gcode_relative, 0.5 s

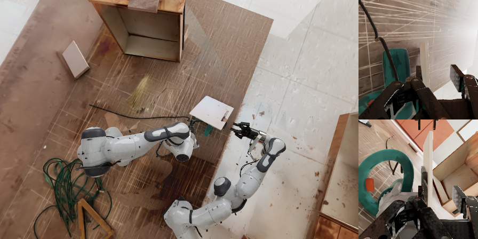R 665 -78 215, -44 90 -7, 59 34 73, 45. L 472 137 269, 62 40 -67, 58 34 74, 45. Camera 285 36 1501, 10 13 -99, 76 -65 -1

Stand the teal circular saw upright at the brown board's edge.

T1 G91 G1 X-31.7 Y30.6 Z6.4 A3.1 B1.1 C4.1 S45.3
T2 G91 G1 X24.8 Y15.2 Z-35.1 A-0.2 B-0.3 C0.3 S44.7
